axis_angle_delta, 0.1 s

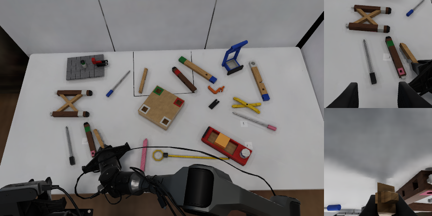R 237 220 34, 62 34 -71, -47 88 1, 12. L 95 319 244, 80 5 -60, 7 -100 1, 35. Camera 1 4 861, 43 1 -90, -3 -100 -2

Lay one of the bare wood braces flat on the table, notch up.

right position: -0.5 -1.3 4.4; rotation: 0.75 0.58 -0.32 6.3; gripper: 0.0
left gripper: 3.4
